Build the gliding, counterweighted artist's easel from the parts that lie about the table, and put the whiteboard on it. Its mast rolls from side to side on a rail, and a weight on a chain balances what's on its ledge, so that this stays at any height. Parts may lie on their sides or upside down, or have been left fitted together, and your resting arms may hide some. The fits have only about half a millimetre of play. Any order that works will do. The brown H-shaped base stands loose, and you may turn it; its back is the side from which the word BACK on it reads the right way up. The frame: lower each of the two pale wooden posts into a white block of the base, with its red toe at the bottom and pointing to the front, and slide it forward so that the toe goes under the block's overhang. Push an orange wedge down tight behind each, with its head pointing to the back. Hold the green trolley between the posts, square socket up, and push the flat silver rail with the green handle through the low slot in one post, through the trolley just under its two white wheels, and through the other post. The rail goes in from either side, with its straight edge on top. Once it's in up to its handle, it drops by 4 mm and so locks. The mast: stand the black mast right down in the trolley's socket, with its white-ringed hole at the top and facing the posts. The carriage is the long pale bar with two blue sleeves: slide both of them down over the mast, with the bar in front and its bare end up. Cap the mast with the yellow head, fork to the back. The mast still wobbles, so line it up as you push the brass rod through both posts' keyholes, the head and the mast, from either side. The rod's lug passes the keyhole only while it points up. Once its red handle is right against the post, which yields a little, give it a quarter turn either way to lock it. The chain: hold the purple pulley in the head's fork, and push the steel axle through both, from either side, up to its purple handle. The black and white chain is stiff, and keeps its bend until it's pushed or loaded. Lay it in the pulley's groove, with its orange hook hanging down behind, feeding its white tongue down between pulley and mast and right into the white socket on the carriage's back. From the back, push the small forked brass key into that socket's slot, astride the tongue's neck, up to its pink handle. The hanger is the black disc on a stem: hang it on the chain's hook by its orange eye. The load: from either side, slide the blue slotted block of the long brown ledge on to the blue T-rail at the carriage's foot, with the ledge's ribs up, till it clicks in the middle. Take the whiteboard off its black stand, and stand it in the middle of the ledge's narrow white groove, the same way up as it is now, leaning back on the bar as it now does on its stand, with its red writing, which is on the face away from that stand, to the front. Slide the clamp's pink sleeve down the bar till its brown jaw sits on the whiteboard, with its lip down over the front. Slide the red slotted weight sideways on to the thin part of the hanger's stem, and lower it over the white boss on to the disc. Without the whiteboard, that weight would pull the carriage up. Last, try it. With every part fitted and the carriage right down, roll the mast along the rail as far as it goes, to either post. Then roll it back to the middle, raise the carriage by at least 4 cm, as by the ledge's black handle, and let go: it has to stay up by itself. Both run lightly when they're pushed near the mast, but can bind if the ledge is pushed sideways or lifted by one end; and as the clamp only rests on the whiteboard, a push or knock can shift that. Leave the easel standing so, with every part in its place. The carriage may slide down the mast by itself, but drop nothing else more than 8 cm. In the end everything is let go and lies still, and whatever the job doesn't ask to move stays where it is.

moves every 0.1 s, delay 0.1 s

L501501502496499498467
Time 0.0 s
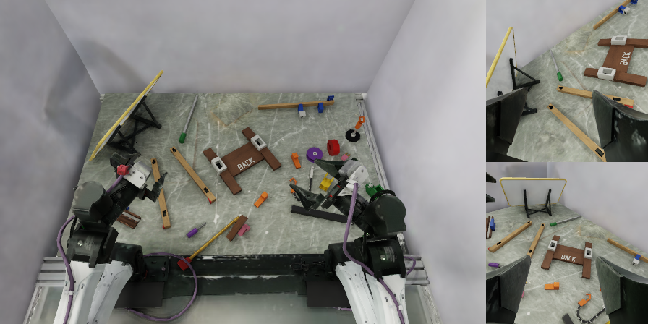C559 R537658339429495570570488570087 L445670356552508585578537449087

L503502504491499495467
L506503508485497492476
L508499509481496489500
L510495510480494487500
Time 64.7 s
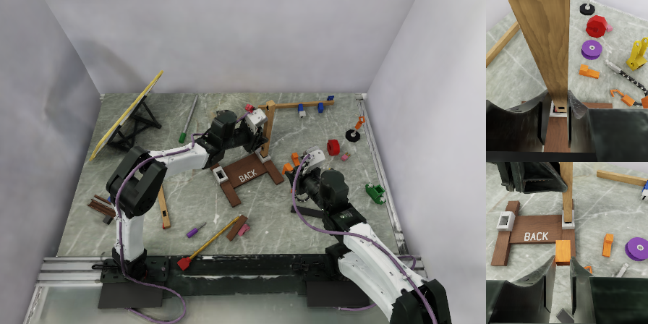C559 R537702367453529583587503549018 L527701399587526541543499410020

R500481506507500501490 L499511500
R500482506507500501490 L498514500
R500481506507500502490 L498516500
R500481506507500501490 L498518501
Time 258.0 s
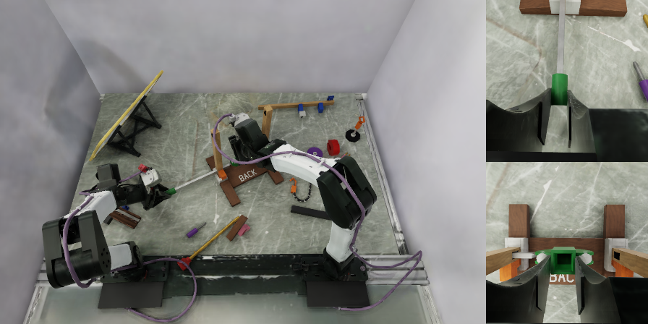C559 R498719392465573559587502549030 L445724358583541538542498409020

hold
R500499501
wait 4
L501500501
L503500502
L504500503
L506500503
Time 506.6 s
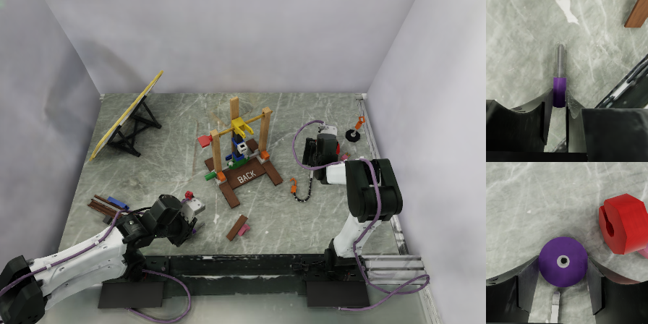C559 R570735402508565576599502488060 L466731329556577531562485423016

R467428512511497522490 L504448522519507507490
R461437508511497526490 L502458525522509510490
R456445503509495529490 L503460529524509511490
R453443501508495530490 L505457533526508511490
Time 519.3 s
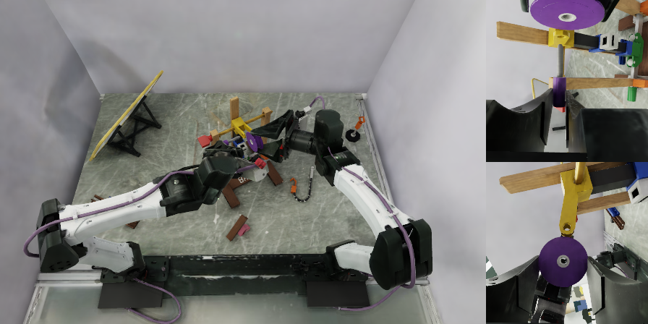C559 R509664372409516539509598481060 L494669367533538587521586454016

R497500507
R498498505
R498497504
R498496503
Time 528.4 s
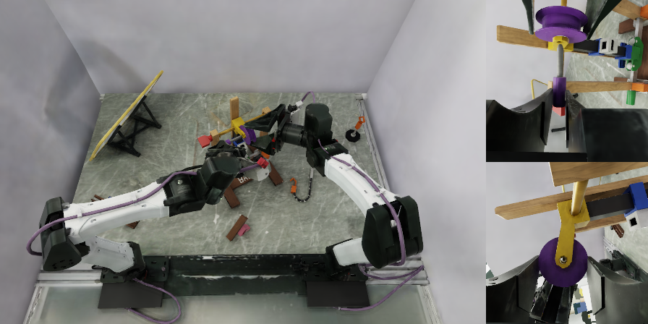C559 R505667379409516539509598482060 L495669367533537587523587455016

hold
L501500501
L503500501
L504500502
L505502503499500501490
L506504503
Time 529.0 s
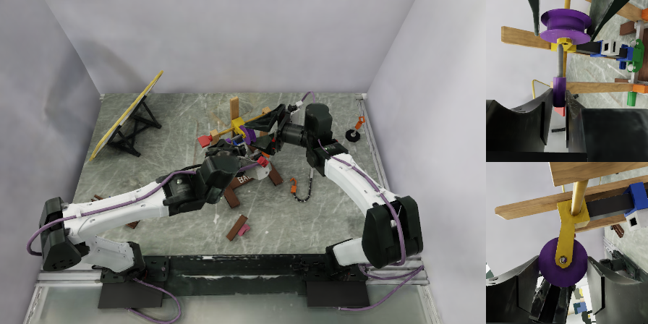C559 R505667379409516539509598482060 L495667368533535587524586456016

L507507504498500503490
L508510505498500504490
L508513505497500505490
L508514504497501506490
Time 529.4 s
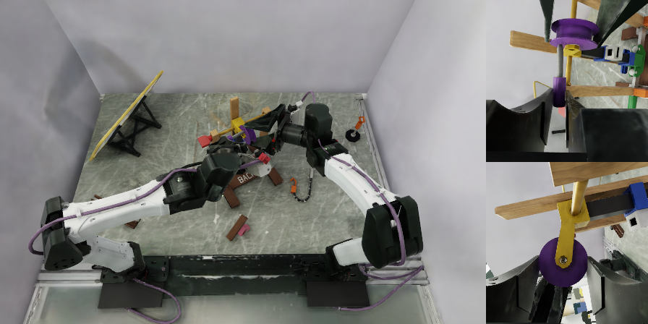C559 R505667379409516539509598482060 L497665368533534588526586456016

L507514504497501506490
L507514503497501505490
L507514503498502505490
L507514502498502504490
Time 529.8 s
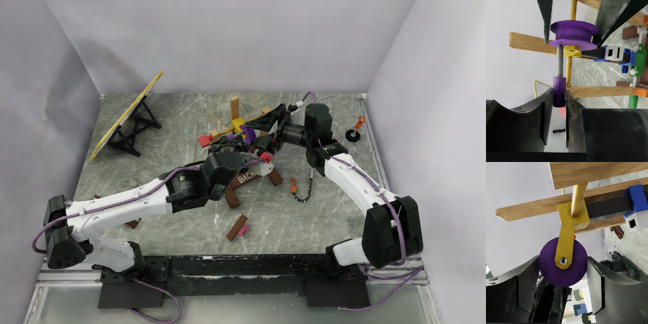C559 R505667380410516540509598482060 L497665369532535588525586456016

L507514502498502504490
L507514502498502504490
L507514502498502504490
L507514502498502504490
L507514502498502504490
L507513502498502504490
L506511501498502503490
R499500498 L506509500498503503490
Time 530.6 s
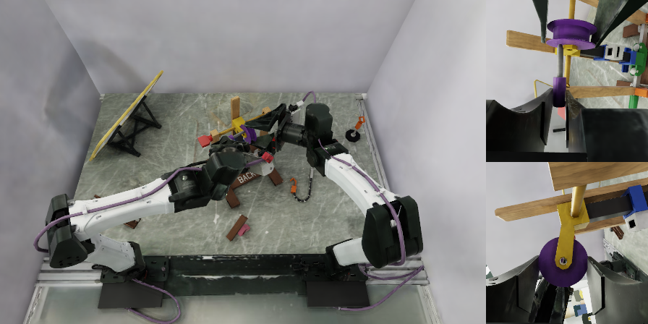C559 R505667380410516540509598482060 L497666369531535588524587457016

R499500497 L505509500498503503490
R499499497 L505509500498503503490
R499500497 L505509500498503503490
R499500497 L505509500498503503490
R498500497 L505509500498503503490
R499499497 L505509500498503503490
R499500498 L505509500498503503490
R498500497 L505509500498503503490
R498500497 L505509500498503503490
R498500497 L505509500498503503490
R498500497 L505509500498503502490
R498500497 L505509500498503502490
R499500497 L505509500498503502490
R499500497 L505509500498503502490
R499500498 L503508498498503502490
R499500498 L500508497498503503490
R499500498 L498507496497503503490
R499500498 L496506494497503503490
R499500498 L494507494497503503490
R499499498 L493507493497503503490
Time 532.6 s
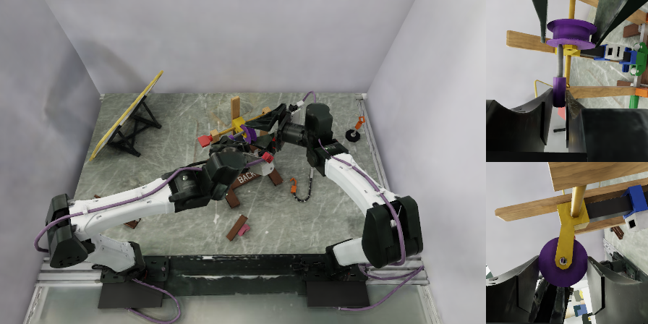C559 R505667380410516540509598482060 L497666369531536588524587457016

R499499498 L494509494498502503490
L494510494498502502490
L494510495498502502490
L494510496498501502490
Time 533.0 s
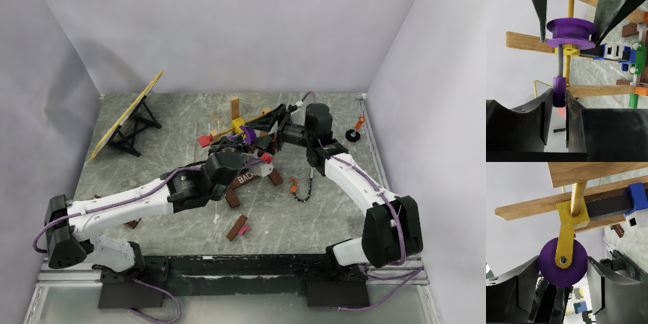C559 R505667379409516538509598482060 L497666369532536588524587456016

L495510496498501503490
L495510496498501503490
L495510496498501503490
L494510497498501503490
L495510496498501503490
L495510496498501503490
L495510496498501503490
L494510497498501503490
L494510497498501503490
L495510496498501503490
L495510496498501503490
L495510496498501503490
L495510496498501503490
L495510496498501503490
L495510496498501503490
L494510497498501503490
L494510497498501503490
L495510497498501503490
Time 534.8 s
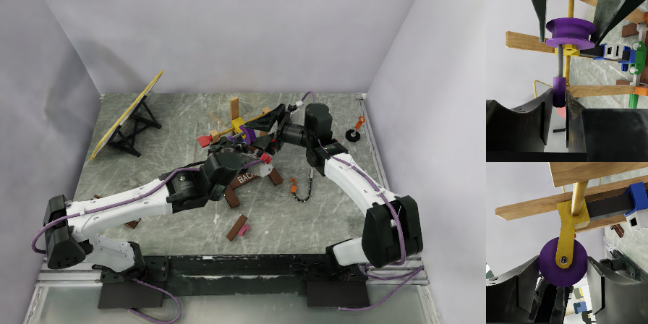C559 R505667379409516539509598482060 L497666369532536588524587456016

L496509497498501503490
L496509496498501503490
L496509497498501503490
L496510497498501503490
L495509497498501503490
L496509497498501503490
L496509497498501503490
L496509497498501503490
L496509497498501503490
L496509497498501503490
L496509497498501503490
L496509497498500503490
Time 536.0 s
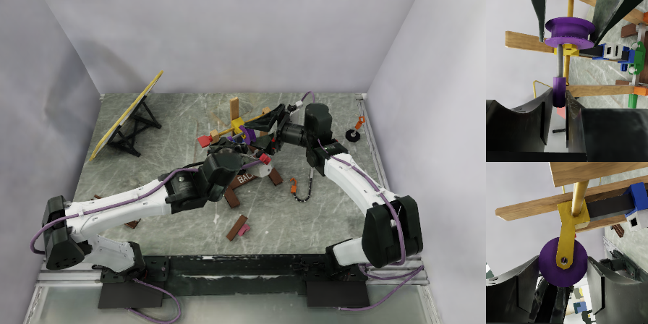C559 R505667379409516539509598482060 L496666368533536587524586456016

L497508498498500503490
L497508499499500504490
L497508499499500504490
L497508499498500504490
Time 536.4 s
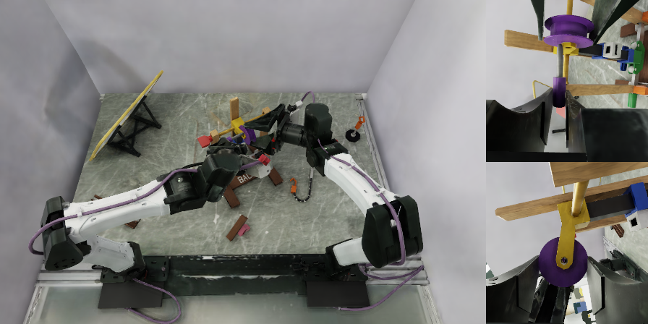C559 R505667379409516539509598482060 L496667368533536587524586456016

L497507499498500504490
L497507499498500504490
L498507499498500504490
L498507499498500504490
L498507499498500504490
L498507499498500504490
L498507499498500504490
L498507499498500504490
L498507499498500504490
L498506499499500503490
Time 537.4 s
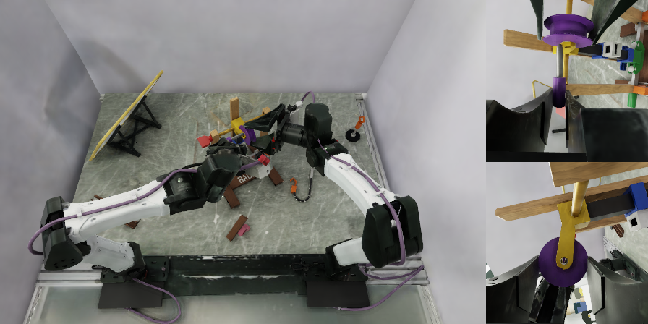C559 R505667379409516539509598482060 L496667368533536587523586455016

L499506499
L499505499
L499505499
L499505500
L499505500
L498505500
L499505500
L499505499
L499505499
L499505500
L499505500
L499505500
L499505500
L499505500
L499505500
L499505500
L499505500
L499504499
L499504499
L499504500
L499504500
L501494502
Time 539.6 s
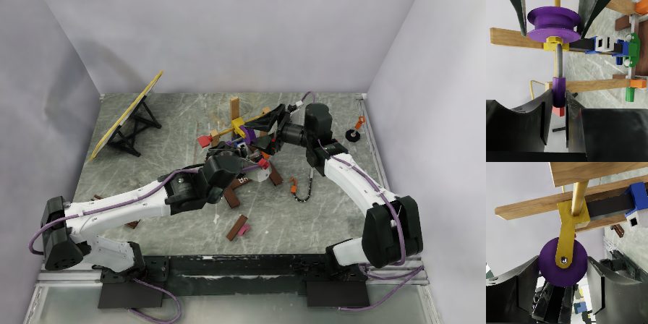C559 R505667379409516539509598482060 L495675367531544584514585450016

L503478503505498491490
L504472504506497489490
L504471505507497488490
L504470505507497488490
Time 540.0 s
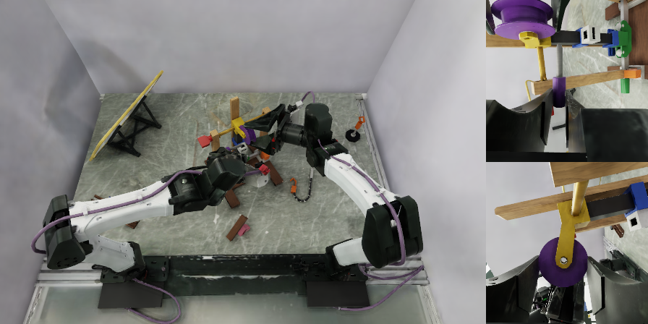C559 R505667379409516539509598482060 L494677366530547583510585448016

L505470506507497487490
L505470506507497487490
L503470504507497487490
L500470503507497487490
L498470502507497487490
L496469502508497487490
L495467501508497486490
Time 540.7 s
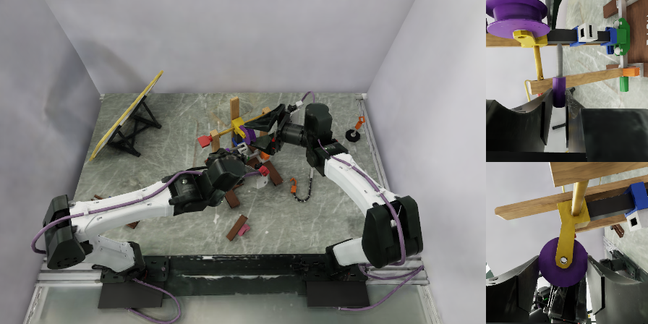C559 R505667379409516539509598482060 L494679366529548582509585447016

L494463501508497485490
L494462501509497484490
L495463501509497484490
L497465502508497485490
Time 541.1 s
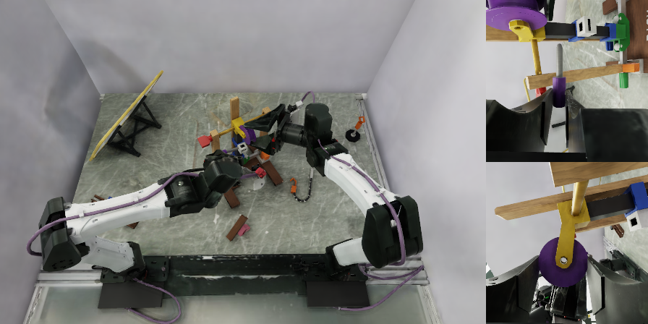C559 R505667379409516539509598482060 L491679365529548583509585447016

L500463503508497485490
L502463504508497485490
L502463504508497485490
L502463504508497485490
L502463504508497485490
L502463504509497485490
L502462504509497485490
L502462504509497485490
L502462504509497485490
L502462504509497485490
L502462504509497485490
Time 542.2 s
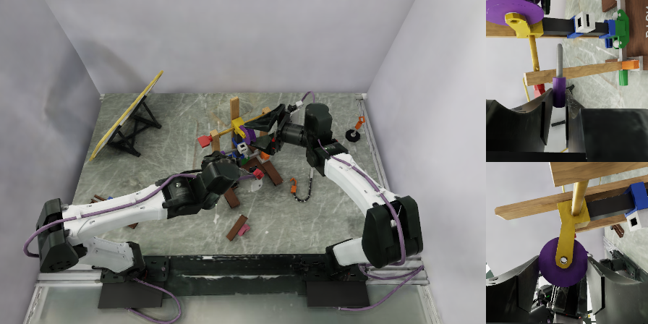C559 R505667379409516539509598482060 L491679364529548583509585447016

L503464504508497485490
L504469505507498487490
L506477505506498490490
L507481504505499491490
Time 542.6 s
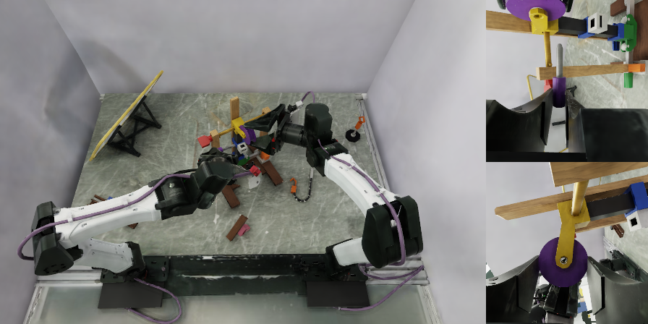C559 R505667379409516539509598482060 L490674364531544584514586450016

L507482504505499492490
L507483504504499492490
L507483504504499492490
L507483504504499493490
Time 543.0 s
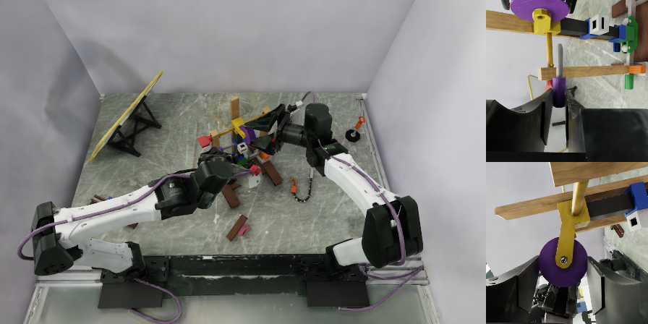C559 R505667379409516539509598482060 L490673364531543585515586451016

L507483504504499493490
L507483504504499493490
L507483504504499493490
L507483504504499493490
L506484503504499493490
L506488503503500494490
L504494502502500497490
L503497501
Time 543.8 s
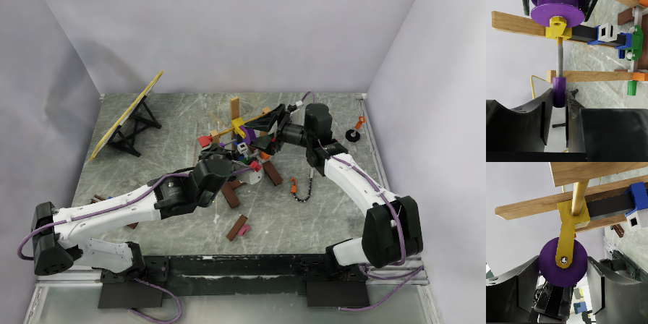C559 R505667379409516539509598482060 L491669365533538586521586454016

L502499500
L502499500
hold
L503499501
L505499501
L506499502
L507500503
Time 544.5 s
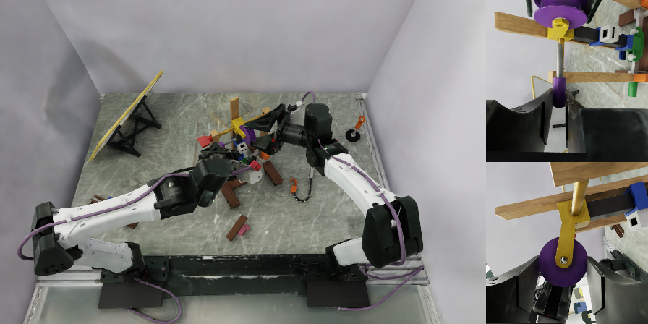C559 R505667379409516539509598482060 L491669366533538587521586454016

L508501503
L509503504
L508503504
L508502504
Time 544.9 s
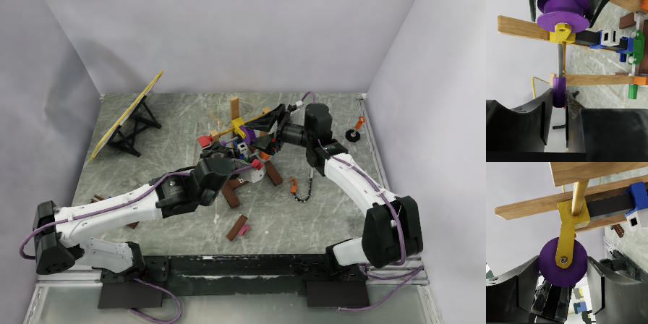C559 R505667379409516539509598482060 L492668366533537587521586455016

L508502504
L508502504
L508503504
L508503504
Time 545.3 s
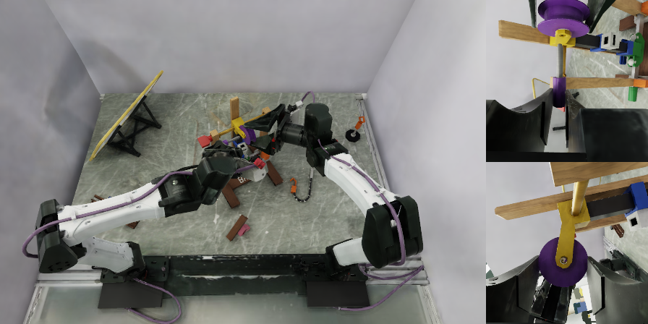C559 R505667379409516539509598482060 L494668367533537587521587455016

L507502504
L506502503
L504503503
L504503502
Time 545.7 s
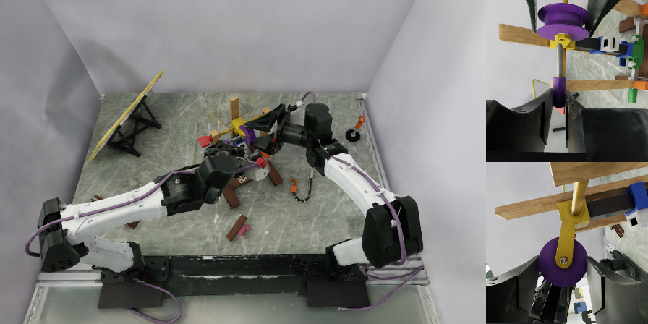C559 R505667379409516539509598482060 L494668367533537587521587455016

L504503502
L504503502
L503503502
L503503502
L503503502
L503503502
L503503502
L503503502
L502502502
L502502502
L502502501
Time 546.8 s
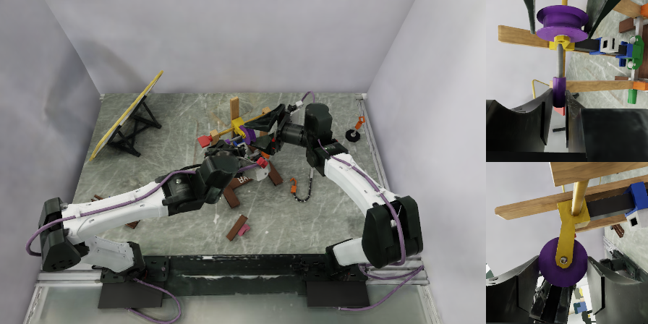C559 R505667379409516539509598482060 L495669367533537587521587455016

L502501501
L502501501
L502501501
L502502501
L502502501
L501502501
L501502501
L501502501
L501502501
L501502501
L502502502
L504502502
L505501502
L506500502
L505499502
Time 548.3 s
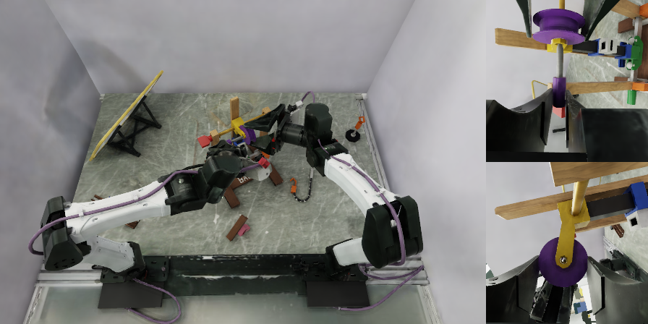C559 R505667379409516539509598482060 L496669368532538587520587455016

L506498502
L506498502
L507499502
L507499502
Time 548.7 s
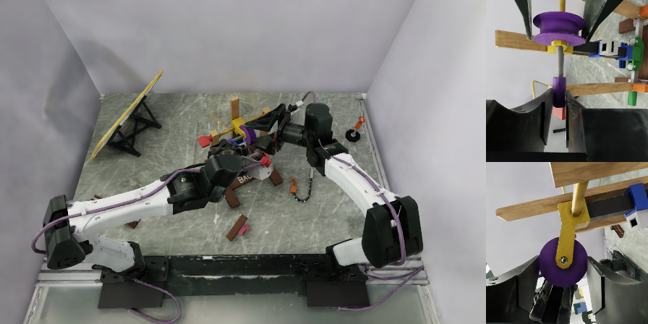C559 R505667380409516539509598482060 L497669369532538587520587455016

L507498501
L506498501
L505498500
L503498500
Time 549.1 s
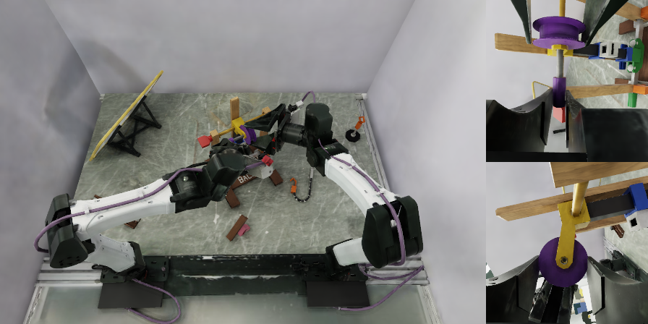C559 R505667380409516539509598482060 L497669369531538587520587455016

L503498500
L503498500
L503498500
L504498500
L504498499
L503498499
L503499499
L502499500
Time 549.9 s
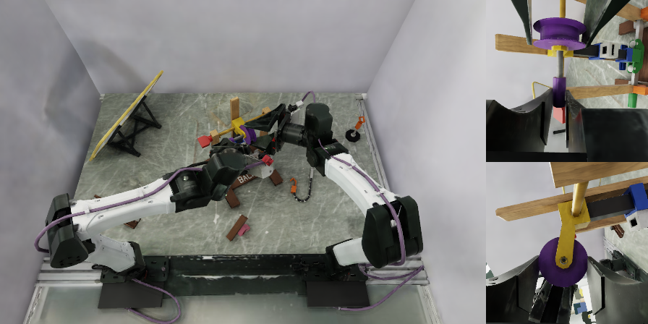C559 R505667380409516539509598482060 L498669369532538587520587455016

L502499500
L502499500
L502499500
L502499499
L502499499
L502499499
L502499499
hold
hold
L501499500
L501499500
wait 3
L502499501
L504499501
L505499502
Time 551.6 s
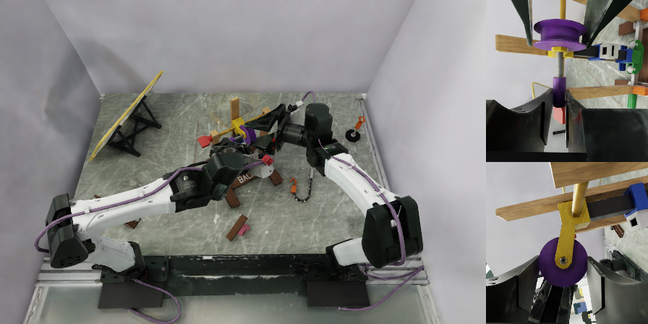C559 R505667380409516539509598482060 L498669370532538587521587455016

L506499503
L506499503
L506498503
L506498503
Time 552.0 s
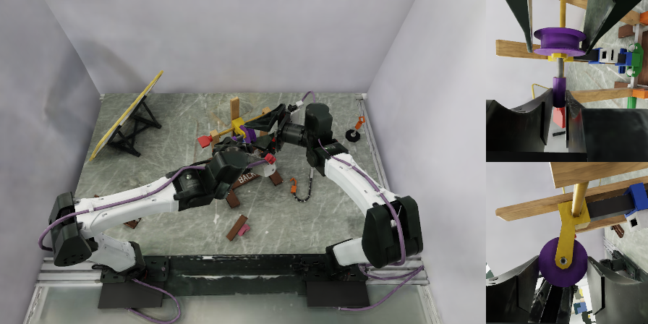C559 R505667380409516539509598482060 L500669370532538587521587455016

L505499503
L505499503
L506499503
L507499503
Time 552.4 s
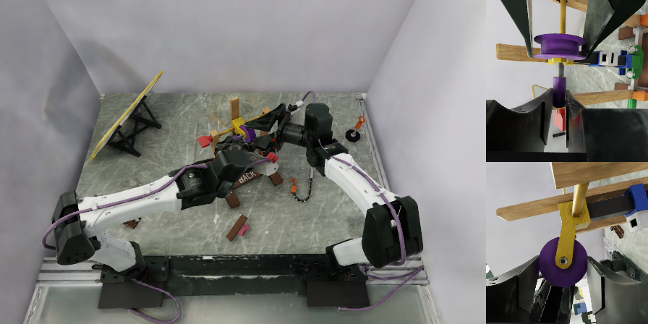C559 R505666380409516540509598482060 L501669371532538587521587455016

L508499503
L508499504
R499501498 L509499504
R499501498 L500500500500500500490
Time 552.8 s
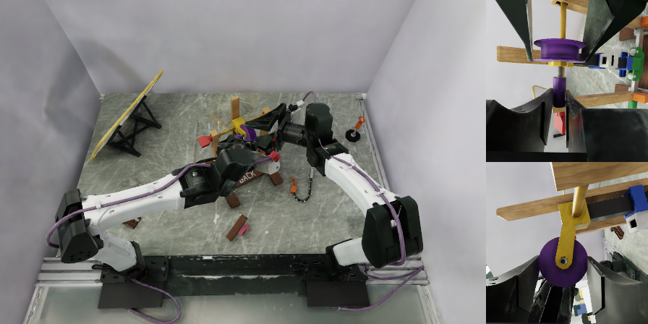C559 R505666380410516540509598482060 L502669372531538587520587455016

R498501497 L500500500
R498501497
R498501497
R498501497
R498501497
R498501497 L500500500
R499501498
R499501498
R499501498
R499501498
R499501498
R499501498
R499501498
R499501498
R499501498
R499501498
R499501498
R499501498
R499501498
R499501498
R499501498
R499501498
R499501498
R499501498
R499501498
R499501498
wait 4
L501500499
hold
R499500498499499501490 L501499499
L502499499499499499490
L503499499
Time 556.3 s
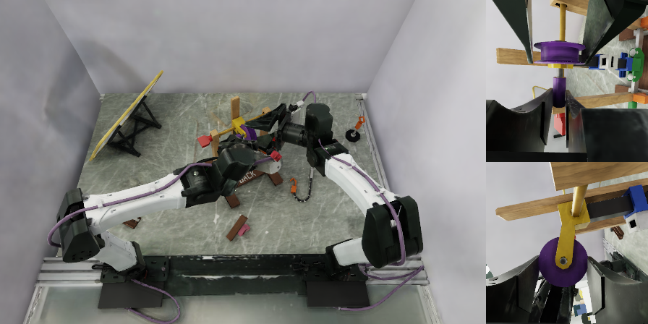C559 R505667380410515540509598482060 L502669372531538587520587455016

R499500499499498500490 L503498498
L504498499
R499499499 L505498499499499498490
L506498500
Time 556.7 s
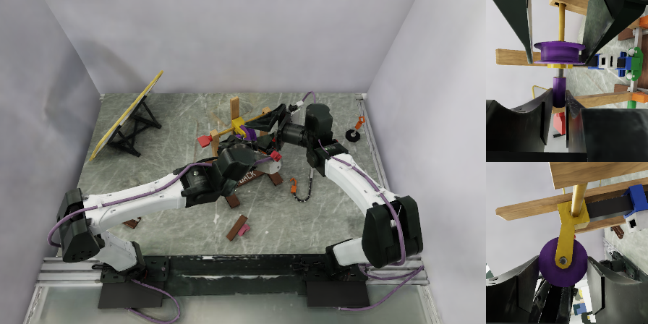C559 R505667380409515539509598482060 L502669372531539587520587454016

L507498501
L509498502
L510498502
R500499500499498500490 L511498503
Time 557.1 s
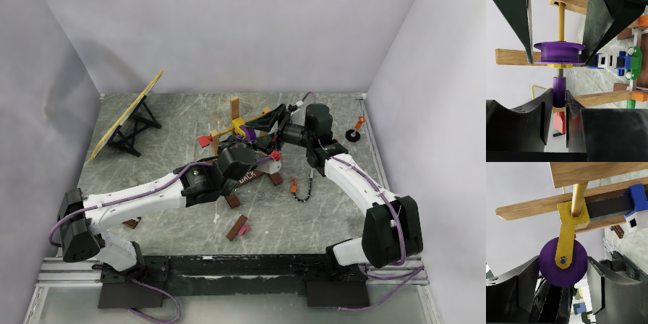C559 R505667380409515539509598482060 L502669372531540587520586453016

L511498503
R500499499 L511498503
L511498503501500497490
L512498504501500497490
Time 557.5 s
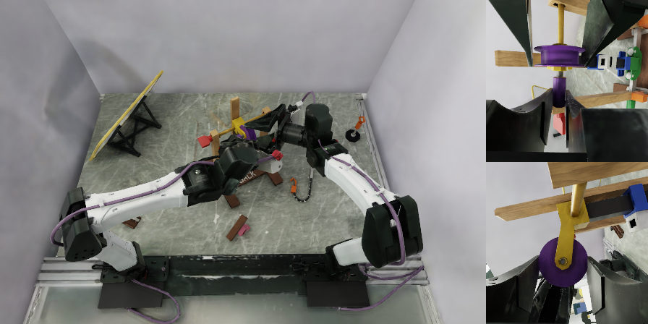C559 R505667380409515539509598482060 L503669372530540587520586453016

L513497504501501497490
R500499499499497500490 L513497504501501497490
R500499499499497500490 L513497504501501497490
R499499498499497500490 L512498503501501497490
R499499498499497500490 L512498503501501497490
R499498498499497500490 L512498503501501497490
R499498498499497500490 L512497503501501497490
R499498498499497500490 L512497503501501497490
R499499498499497500490 L512497503501501497490
R499499498499497500490 L512498503501501497490
R499499498499497500490 L512497503501501497490
R499498499 L511498503501500497490
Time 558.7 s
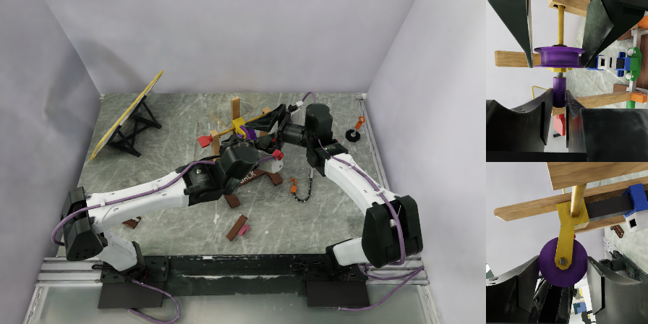C559 R505667380409515539509598482060 L503669372530540586520586453016

R499498499 L511497503501500497490
R499498499 L511497503
R499499499499498500490 L510498503
R499499499500499500490 L509498503500499498490
L509498503
R500499499500500500490 L508498502500498499490
L507499502
R500499500500501500490 L505499501500498500490
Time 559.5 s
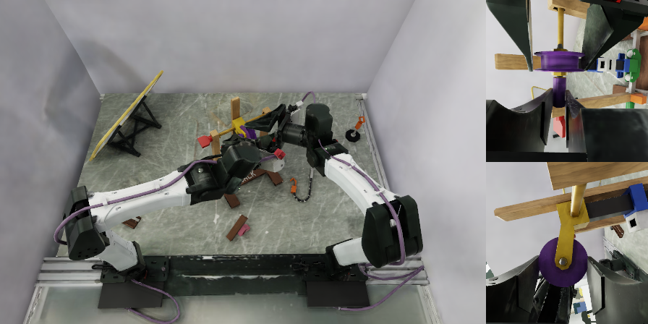C559 R505667380409515539509598482060 L504669373530540586520586453016

R500499500500502500490 L503499501
L503499501
L503499501
L503499501
